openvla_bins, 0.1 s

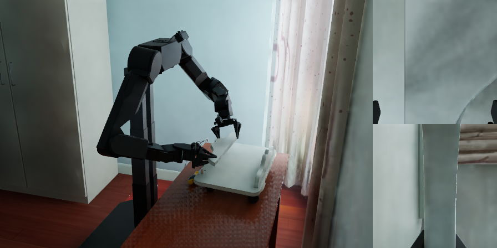R 121 153 1652, 99 16 4, 17 -90 -40, 19. L 209 70 1852, 16 98 -10, -88 18 44, 93. Base. Camera 863, 0 -94 -34

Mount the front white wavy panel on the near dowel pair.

128 128 128 128 128 128 0 131 126 132 123 132 115 225 128 128 128
